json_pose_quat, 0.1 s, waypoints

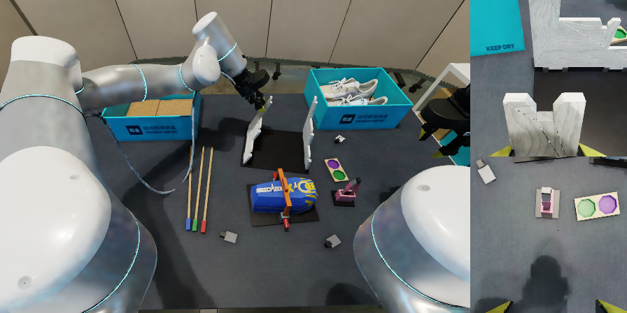R 507 -503 293, 0 0 -100, 100 -2 0, 61. L 852 -98 150, -10 -61 -79, -99 17 -1, 44. Camera 141 35 736, 61 -2 -79, -3 -100 0
{"right": {"position": [0.507, -0.503, 0.293], "rotation": [0.001, 0.712, 0.702, 0.000], "gripper": 0.061}, "left": {"position": [0.852, -0.098, 0.150], "rotation": [0.246, 0.610, -0.723, 0.211], "gripper": 0.044}}

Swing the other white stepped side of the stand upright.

{"right": {"position": [0.507, -0.503, 0.292], "rotation": [0.003, 0.713, 0.701, -0.001], "gripper": 0.062}, "left": {"position": [0.859, -0.046, 0.157], "rotation": [0.301, 0.598, -0.696, 0.261], "gripper": 0.037}}
